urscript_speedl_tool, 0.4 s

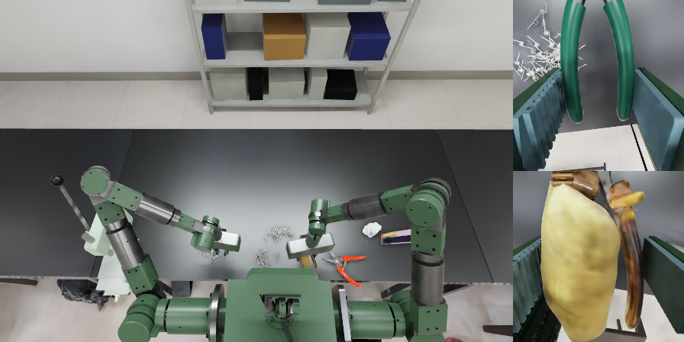R 161 1128 319, 0 100 0, 98 0 20, 58. L -157 1129 345, 0 100 0, 98 0 -17, 41. Camera 1206, -2 85 52, 100 2 0

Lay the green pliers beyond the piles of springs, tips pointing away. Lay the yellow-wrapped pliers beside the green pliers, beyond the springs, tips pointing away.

speedl(in_tool([0.070, -0.037, -0.006, 0.00, 0.00, 0.00]), a=5) # right
rq_move(206) # right
speedl(in_tool([0.228, -0.119, -0.012, 0.01, 0.00, -0.24]), a=5) # left
rq_move(255) # left
